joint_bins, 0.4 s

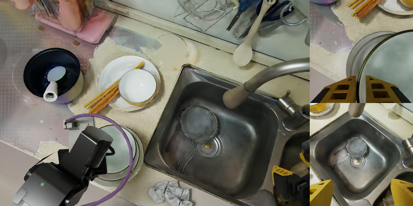R joints -59 56 60 -90 -46 -84, 166 -276 224, 64 32 -70, 45 -89 0, 63. L joints -29 48 43 -62 -20 -33, 184 191 140, 48 12 -87, 15 -99 -5, 7. Camera 69 22 809, 35 1 -94, 6 -100 1

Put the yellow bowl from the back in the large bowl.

128 128 128 128 128 128 175 130 127 115 140 129 128 0
